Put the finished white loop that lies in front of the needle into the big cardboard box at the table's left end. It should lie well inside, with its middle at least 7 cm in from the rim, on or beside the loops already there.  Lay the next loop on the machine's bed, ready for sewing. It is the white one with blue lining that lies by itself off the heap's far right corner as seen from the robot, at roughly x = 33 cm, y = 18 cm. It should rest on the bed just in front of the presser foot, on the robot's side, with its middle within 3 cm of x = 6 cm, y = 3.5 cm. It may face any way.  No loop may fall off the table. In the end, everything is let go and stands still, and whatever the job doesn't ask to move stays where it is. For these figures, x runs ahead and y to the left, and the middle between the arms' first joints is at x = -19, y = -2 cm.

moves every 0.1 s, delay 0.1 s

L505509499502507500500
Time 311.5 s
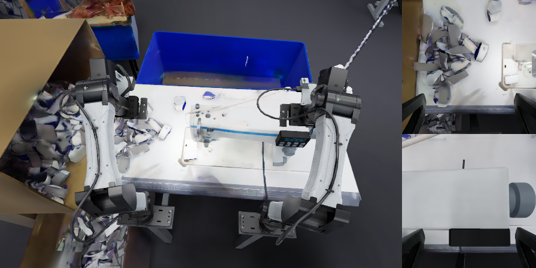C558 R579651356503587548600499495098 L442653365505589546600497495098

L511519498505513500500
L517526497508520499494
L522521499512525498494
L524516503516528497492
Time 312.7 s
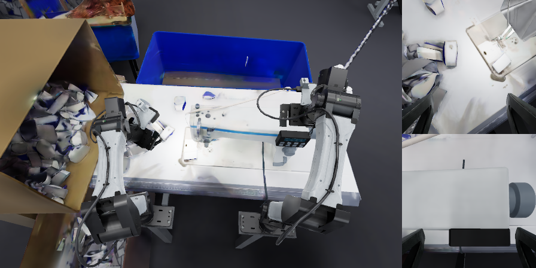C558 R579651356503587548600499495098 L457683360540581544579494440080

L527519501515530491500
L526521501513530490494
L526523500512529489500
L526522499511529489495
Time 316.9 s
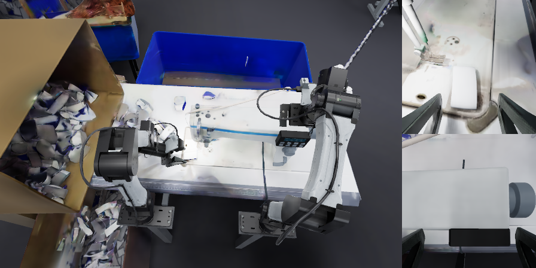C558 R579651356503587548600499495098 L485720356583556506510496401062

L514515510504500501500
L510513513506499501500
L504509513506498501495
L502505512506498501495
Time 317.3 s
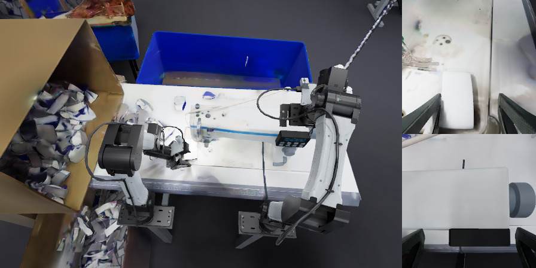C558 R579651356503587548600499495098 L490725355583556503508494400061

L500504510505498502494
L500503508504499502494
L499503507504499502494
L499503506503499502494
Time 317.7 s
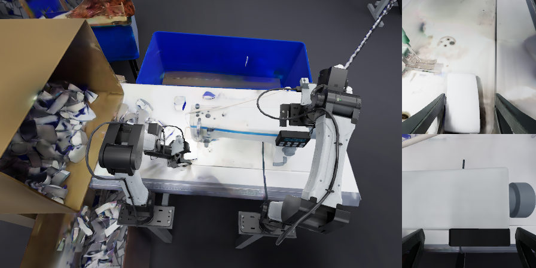C558 R579651356503587548600499495098 L490725357583555505509496400053

L499503505503499502494
L499503504502500502494
L499503502501500502494
L499502501501500502494
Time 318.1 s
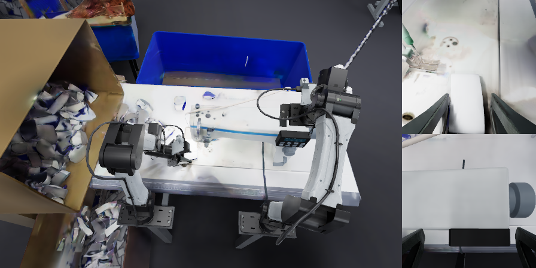C558 R579651356503587548600499495098 L490725358583555507509498400045

L499502501500500502494
L499502500500500502494
L499502499499500501494
L499501498499500501494
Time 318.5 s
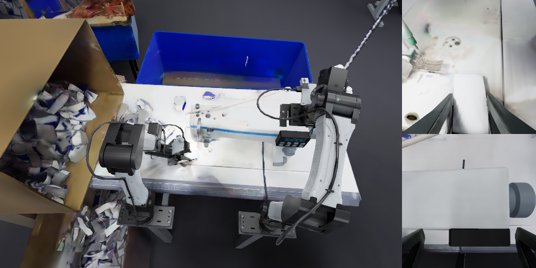C558 R579651356503587548600499495098 L490725359583555508509500400036

L499501498498500501494
L499501498498500501494
L499501497498500501494
L499501497498500501494
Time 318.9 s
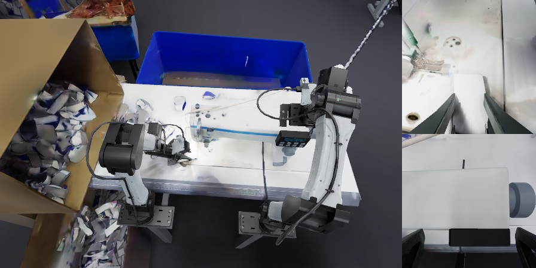C558 R579651356503587548600499495098 L490725359583555508509501400031

L499501497498500501495
L499501497498500501495
L491489497498500501507
L484476496
L476464496
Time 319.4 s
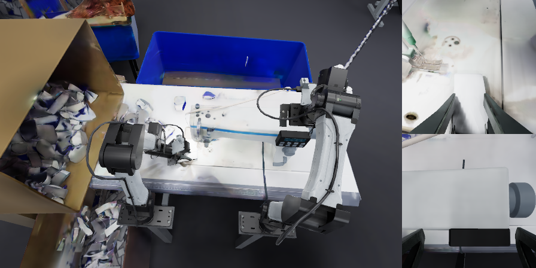C558 R579651356503587548600499495098 L490725358582557506509498400030

L472452500503500498500
L482457504506501496500
L493469502507502495500
L501481500506503495500
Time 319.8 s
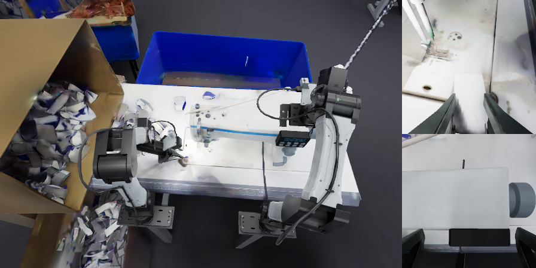C558 R579651356503587548600499495098 L481717357580560506512494401030

L503484504507502495500
L502484508508501495500
L502484510509501495500
L503485511508501495500
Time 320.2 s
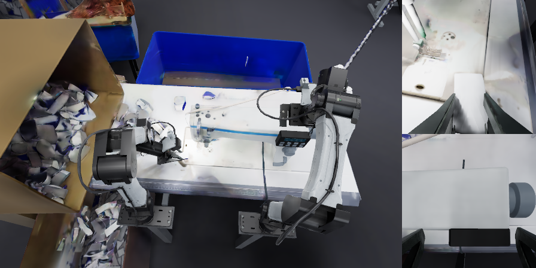C558 R579651356503587548600499495098 L481717355580560503510493401030

L503486510507500495500
L503490507504500496500
L502494504502500497500
L501497503
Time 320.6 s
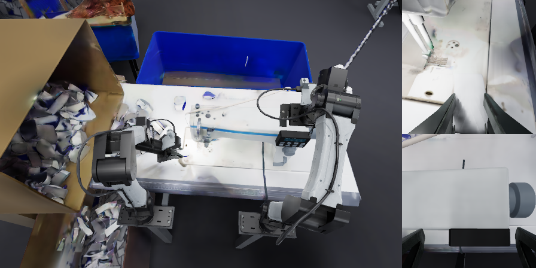C558 R579651356503587548600499495098 L482713356582557506508498400030

L500499502
hold
L499502501
L499502501
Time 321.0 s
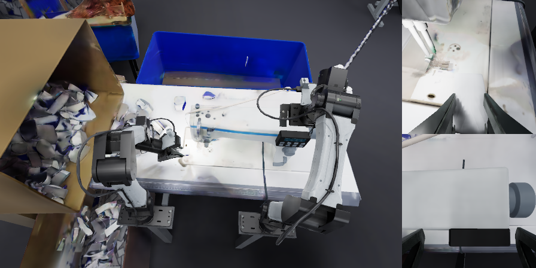C558 R579651356503587548600499495098 L482712357583556506508499400030

L499502501
L499502501
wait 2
L500502500
L500502500
L492496505500494501500
L485490511500488501500
L474482518500481501500
L469475523501477501500
L466475525500475501500
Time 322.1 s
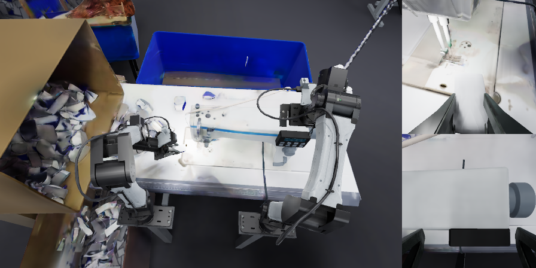C558 R579651356503587548600499495098 L477710361581556516520499402030

L465477526499474501500
L475484521499481501500
L473486522499480502500
L469486525500478502500
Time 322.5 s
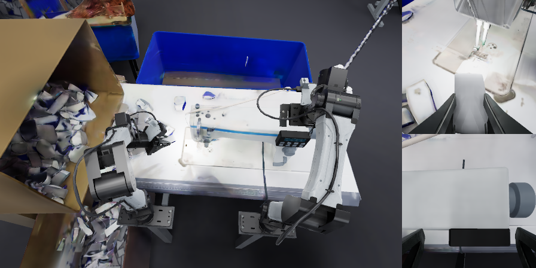C558 R579651356503587548600499495098 L467703367577555533542497409030

L472488522501481503500
L468487525502479503500
L466488528502478503500
L469490525502481503500
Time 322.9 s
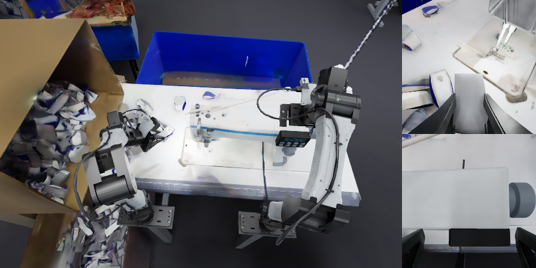C558 R579651356503587548600499495098 L460701372570555545557495418030

L466490527502479504500
L463490530503477504500
L467491527503480504500
L463491529503478505500
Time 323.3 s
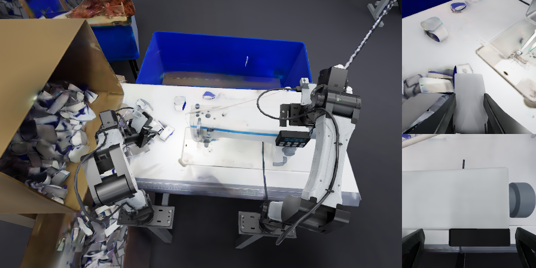C558 R579651356503587548600499495098 L451700378560556556571493430030

L460492531503476504500
L464493528503479504500
L460493531503477504500
L457495533503475504500
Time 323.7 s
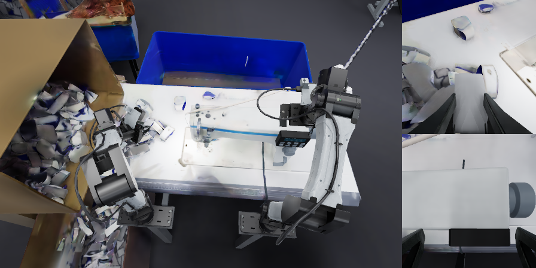C558 R579651356503587548600499495098 L443700383549557566583494444030

L462495529503478504500
L458494530503476504500
L454492533504474504500
L460492530504478504500
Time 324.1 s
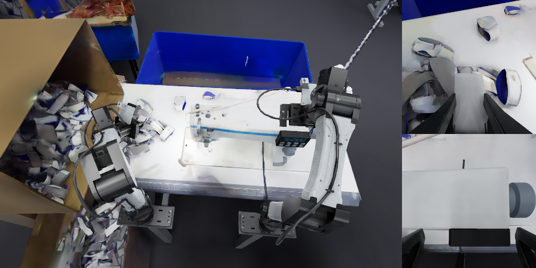C558 R579651356503587548600499495098 L435701389536559572591494460030

L456492531504476505500
L453491532504474505500
L458490528505477505500
L456489529505475505500
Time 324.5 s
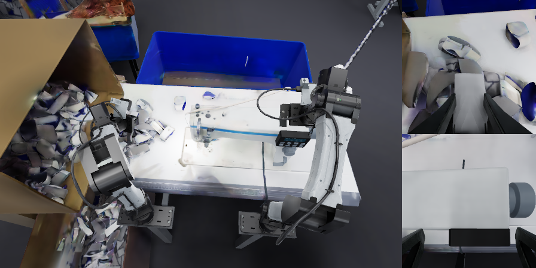C558 R579651356503587548600499495098 L425702396522560577597494477030

L452489530505473505500
L457488528505476505500
L455488529506474505500
L453488530506473505500
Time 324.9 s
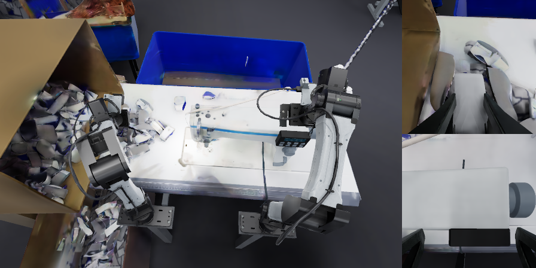C558 R579651356503587548600499495098 L416702402507562578600495496030

L459487527506476505500
L456486528506474505500
L454485528506472505500
L461486526506476505500
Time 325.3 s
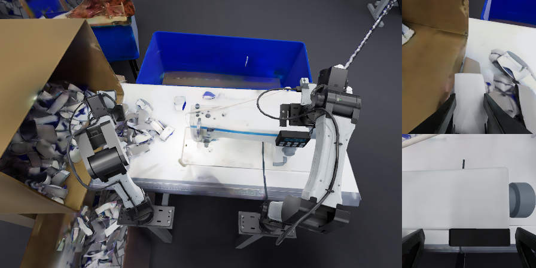C558 R579651356503587548600499495098 L405703407490563577599496515030

L460488526506475505500
L457490526506473505500
L462490524506477505500
L461495524506479505500
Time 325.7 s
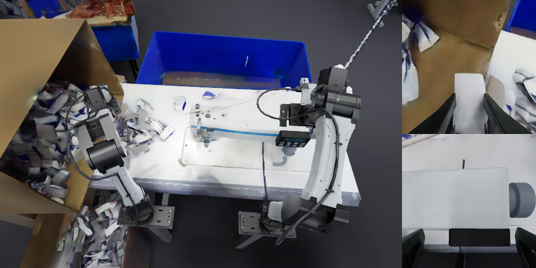C558 R579651356503587548600499495098 L396703414475563574594498533030

L460500523505481504500
L460501525505483504500
L461509522505486504500
L466514517505489504500
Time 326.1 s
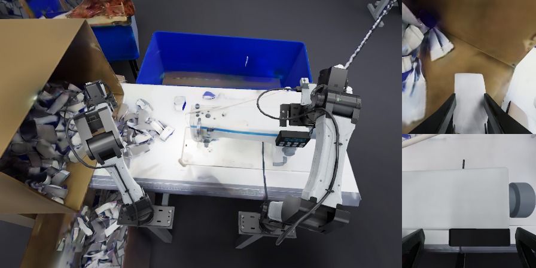C558 R579651356503587548600499495098 L388706422467563571590498543030

L467516514505491504500
L469512514506492505500
L474501514508493506500
L479495514509494507500
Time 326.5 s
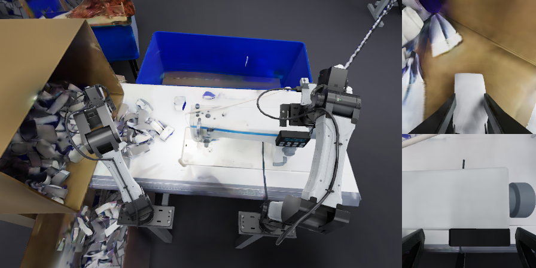C558 R579651356503587548600499495098 L382716423466565567588498547030

L483493512509495507500
L484494511508495506500
L484497510507495506500
L484498509507495506500
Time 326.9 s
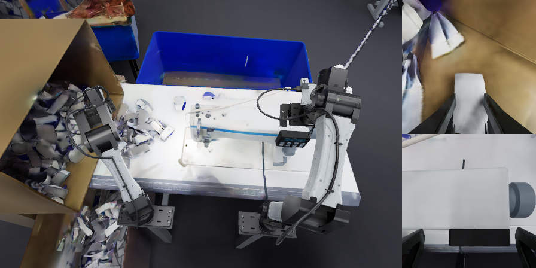C558 R579651356503587548600499495098 L380718425465564568588498547030

L485499508506494505500
L486502506505494505500
L487503505504495504500
L488503504504495504500
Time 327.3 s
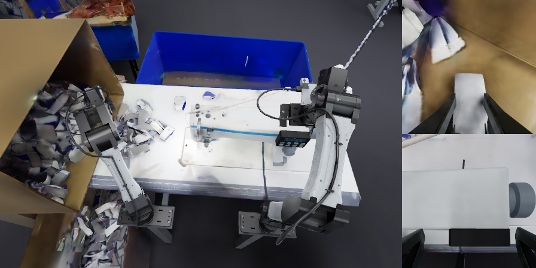C558 R579651356503587548600499495098 L379719426464561570588498547030

L489503503503495504500
L489503502503495504500
L489503501503495503500
L490503501502495503500
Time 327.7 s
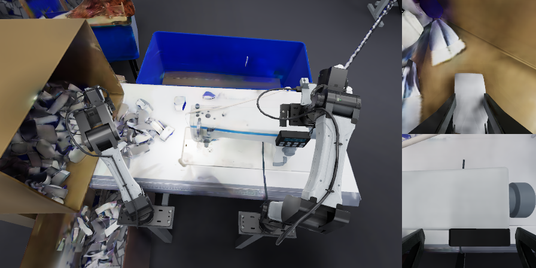C558 R579651356503587548600499495098 L379719427463560571588498547030

L490503501502495503500
L491502500502495503500
L493502499501496502500
L495502498500496501500
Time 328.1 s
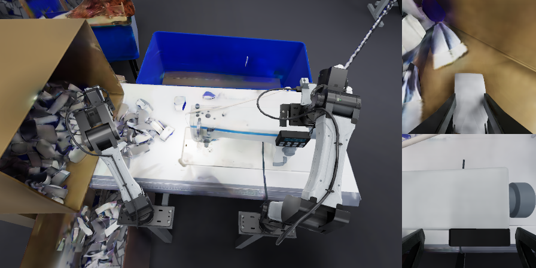C558 R579651356503587548600499495098 L377719428461558572588499548030

L497502498
L498502498
L500502498
L501502499
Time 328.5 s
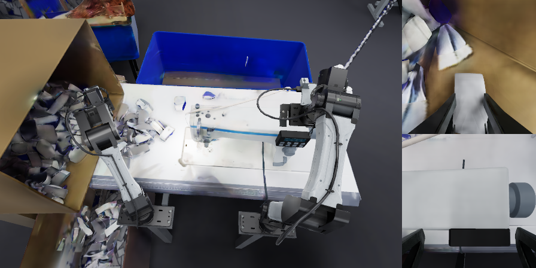C558 R579651356503587548600499495098 L376719428458557571586500551030

L501502499
L501502499
L501502499
L502502499
L501502499
L501502499
L501502499
L501502499499501500526
L501502499499501500526
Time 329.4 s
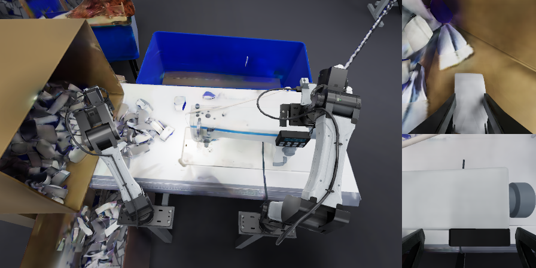C558 R579651356503587548600499495098 L376719427458557570586500551035

L502501500499501499516
L503502500
L503502500
L503502500
L503489500
L503477500
L509462500499502500500
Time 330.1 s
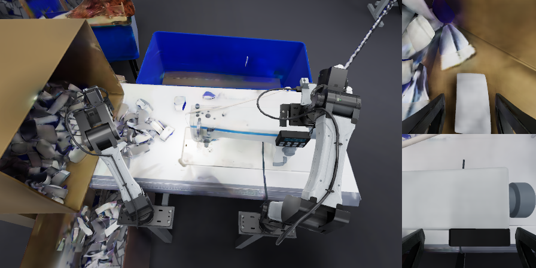C558 R579651356503587548600499495098 L375719427458558570586500552056

L516448499
L528443499502505501505
L537438504505507502505
L544439507507509503500
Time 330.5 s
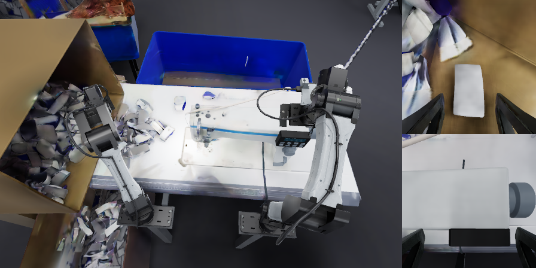C558 R579651356503587548600499495098 L379715425461564566586500550059

L549451504506509503505
L549462501505509502505
L548467499505509502500
L547468500506508502505
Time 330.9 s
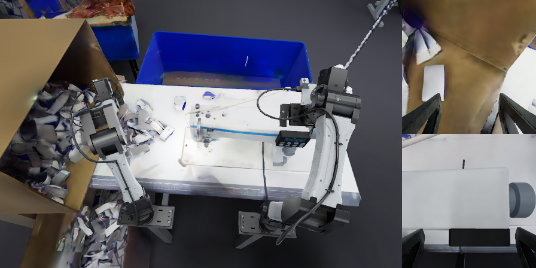C558 R579651356503587548600499495098 L394708426468564570591500542064

L547466501507508502500
L547465502508508502500
L547466502508508502500
L546467502509507502500
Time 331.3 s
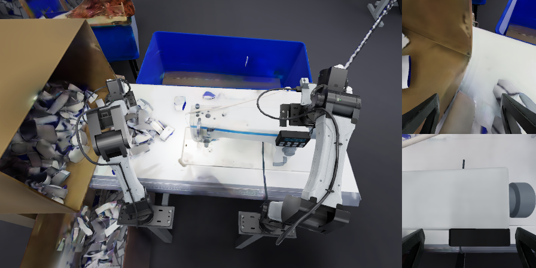C558 R579651356503587548600499495098 L410708426476566572595500532068

L545468502509506502500
L544468502509506502508
L543466503510505501508
L542465503510505501505
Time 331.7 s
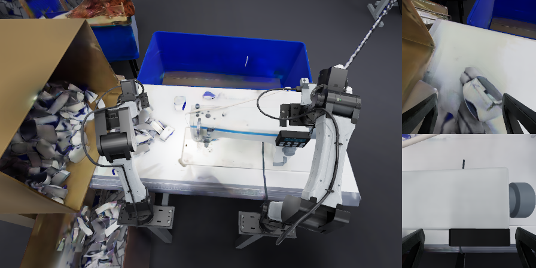C558 R579651356503587548600499495098 L424709426482567572597501523072

L543465503510505501505
L543466502510505501500
L543468502510505500500
L543471501510505500500
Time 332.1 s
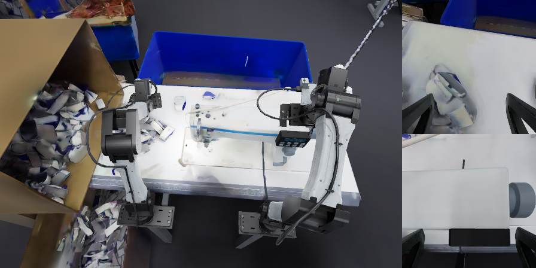C558 R579651356503587548600499495098 L440708426490567574599501513080

L543473502510504500500
L543473502510504499500
L541477504510503499506
L539483505510502499506
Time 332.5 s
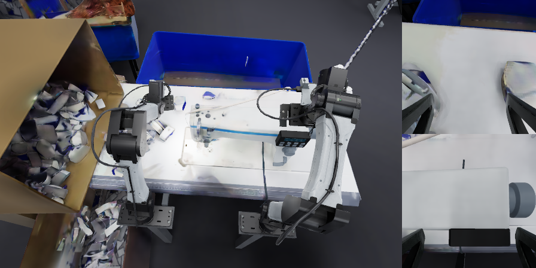C558 R579651356503587548600499495098 L455709425496568574600501505081

L535488505510500499500
L524490506510499499500
L518497507509497498500
L512501507508496498500
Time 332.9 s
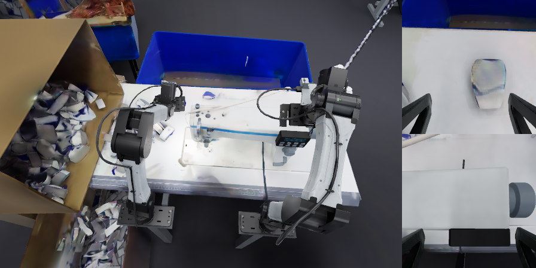C558 R579651356503587548600499495098 L467710424499566575600501500085

L512501507508496498500
L513498506509497498500
L512494507509498498500
L509491508509498498500
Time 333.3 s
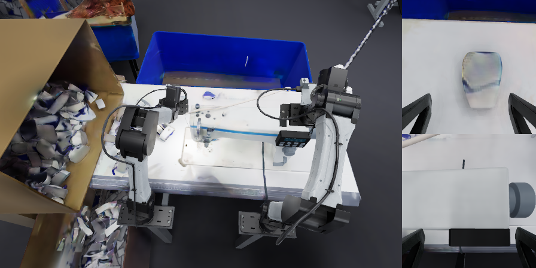C558 R579651356504587548600499495098 L470715424498567574600502501085

L508490508509497498500
L508491508509497498500
L509491508509498498500
L509492507509498498500
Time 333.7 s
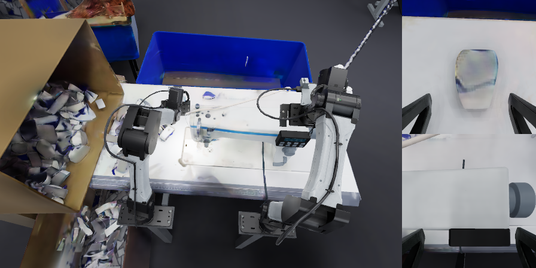C558 R579651356504587548600499495098 L472717424498566575600502502085

L506489507509498498500
L504487506508498498500
L503486507508498498500
L502486507508498499500
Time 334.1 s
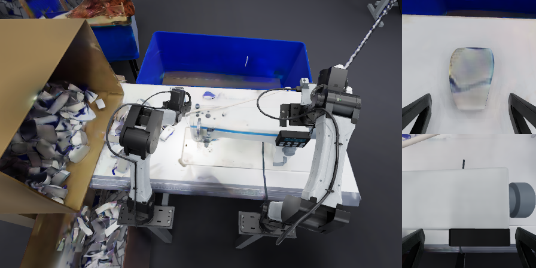C558 R579651356504587548600499495098 L474719424498566575600502501085

L502486507508498499500
L502486507508498498500
L503487506507498498500
L502489504506499499500
L501490504504499499500
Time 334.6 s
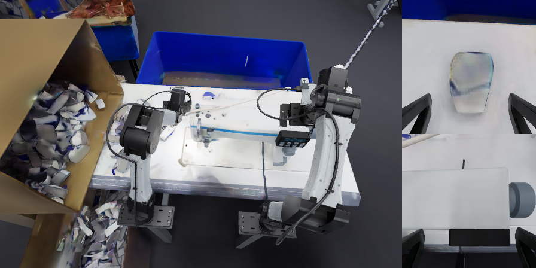C558 R579651356504587548600499495098 L474717425497563577600501503085

L500492502503499499500
L500493502
L500494501
L500496500
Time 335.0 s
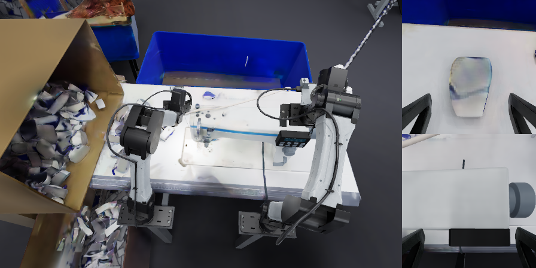C558 R579651356504587548600499495098 L474716426497561579600500504085

L500496500
L501496500
L501496500
L501496500
L500497500
L500497500
L500497500
L500497500
L500497500
L500498500
hold
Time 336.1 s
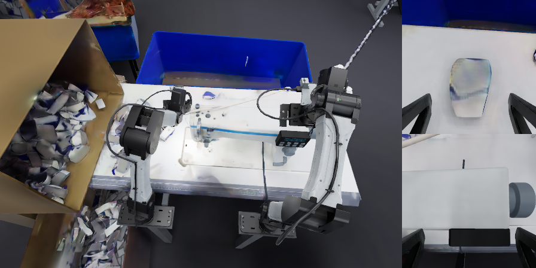C558 R579651356504587548600499495098 L474715426497561579600500504085

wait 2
L501506505499502500500
L501511512
L502516518499504500500
L503522524500505500500
L505528523499506501500
